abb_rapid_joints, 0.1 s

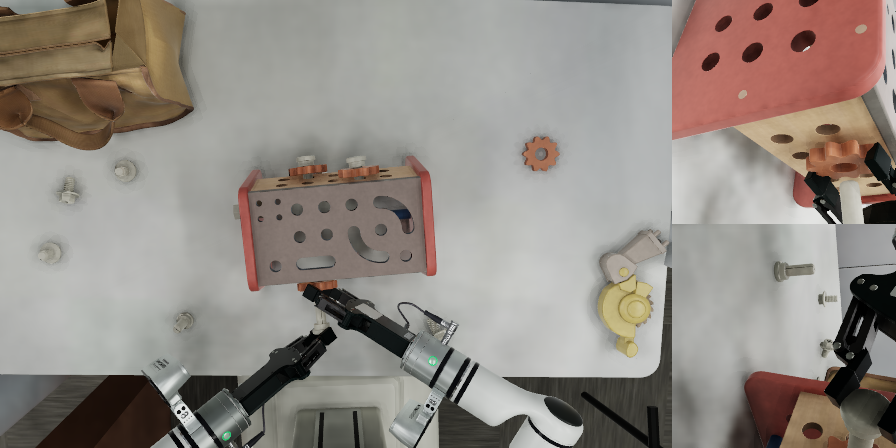R joints 17 92 -154 -87 -159 11 -261, 299 23 118, 43 82 -38, 12 36 93, 48. L joints 5 -89 149 106 -31 -2 -74, 240 26 130, 48 -73 -48, 17 -46 87, 25. Camera 489 4 858, -13 0 -99, 0 -100 0
T_ROB_R: MoveAbsJ [17.1,92.0,-154.3,-87.0,-159.4,11.3,-261.4], vmax, fine, tool0;
T_ROB_R: g_MoveTo 48.3;
T_ROB_L: MoveAbsJ [4.8,-89.0,149.0,106.0,-30.9,-1.6,-74.1], vmax, fine, tool0;
T_ROB_L: g_MoveTo 24.7;

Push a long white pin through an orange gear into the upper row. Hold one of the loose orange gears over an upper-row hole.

T_ROB_R: MoveAbsJ [17.6,92.5,-154.1,-85.7,-159.6,12.1,-261.7], vmax, fine, tool0;
T_ROB_R: g_MoveTo 37.8;
T_ROB_L: MoveAbsJ [3.2,-88.6,149.2,104.9,-31.3,-0.9,-74.4], vmax, fine, tool0;
T_ROB_L: g_MoveTo 12.7;
